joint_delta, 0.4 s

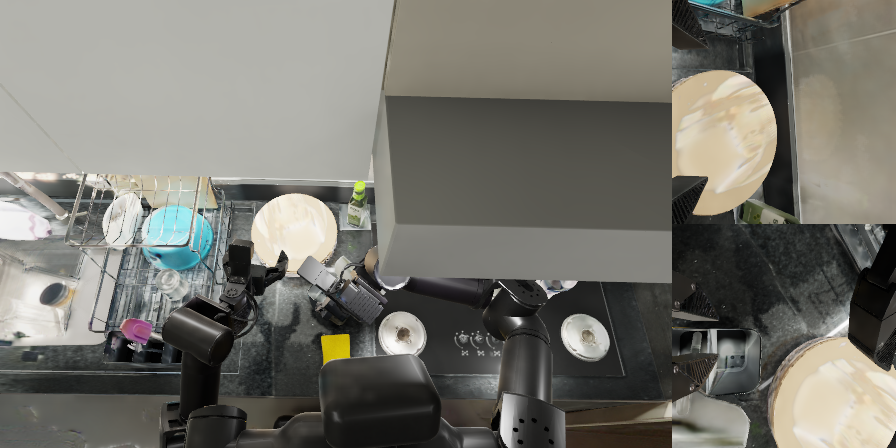R joints -67 -22 74 -108 -127 65 -72, 350 63 172, 27 25 -93, 80 -60 7, 31. L joints 0 19 9 -143 46 80 22, 476 226 210, 80 -12 -59, -15 -99 0, 103. Camera 36 54 1279, 43 -1 -90, -1 -100 1

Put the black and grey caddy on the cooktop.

R469524534527496480519499
